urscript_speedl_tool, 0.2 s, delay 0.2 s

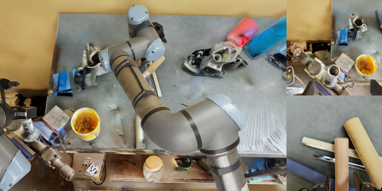R -7 1299 782, 4 100 2, 49 0 -87, 40. L -363 927 392, -1 88 48, 100 1 0, 88. Camera 1349, 0 90 43, 100 0 0

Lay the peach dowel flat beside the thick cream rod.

speedl(in_tool([0.002, 0.000, 0.002, 0.00, 0.00, 0.00]), a=5) # right
rq_move(151) # right
speedl(in_tool([0.000, 0.000, 0.000, 0.00, 0.00, 0.00]), a=5) # left
rq_move(0) # left
